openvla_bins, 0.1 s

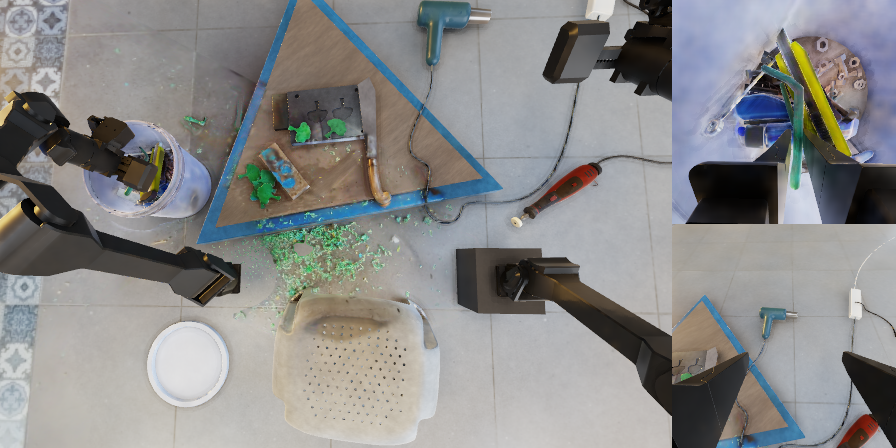R 351 -250 400, 1 -68 73, 100 -3 -4, 86. L -463 -119 691, 5 11 99, 92 38 -9, 8. Camera 797, -5 -10 -99

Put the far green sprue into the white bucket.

128 128 128 128 128 128 255 130 128 128 128 128 128 0
